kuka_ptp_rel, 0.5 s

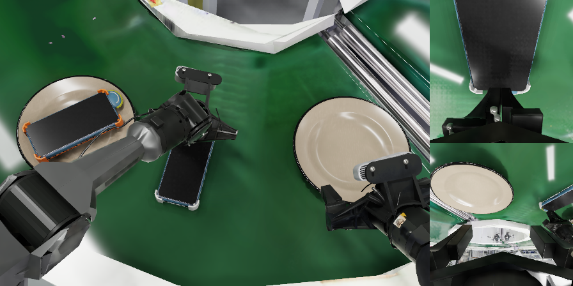R joints 13 63 -42 13 34 -17, 278 -197 192, 62 27 -74, -40 92 -1, 83. L joints -34 118 -83 15 44 -37, 406 80 49, 38 -1 -92, 9 100 2, 0. Camera 11 8 871, 41 3 -91, 14 -99 3

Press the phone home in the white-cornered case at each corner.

R: GRIP(83.8)
L: PTP_REL {A1 3.40, A2 0.40, A3 5.38, A4 -9.01, A5 -8.16, A6 8.13}
